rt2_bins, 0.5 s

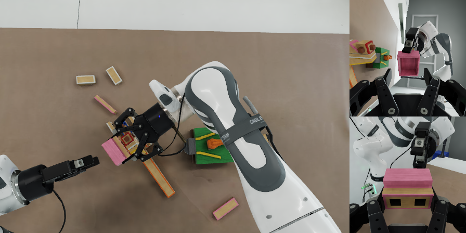R 450 137 266, -60 79 -14, 80 60 1, 64. L 425 194 278, 37 -92 -13, 7 -11 99, 67. Camera 452 1 864, 15 -2 -99, 0 -100 2

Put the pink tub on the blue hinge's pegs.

0 128 128 128 128 128 128 187 129 124 127 128 128 128 59
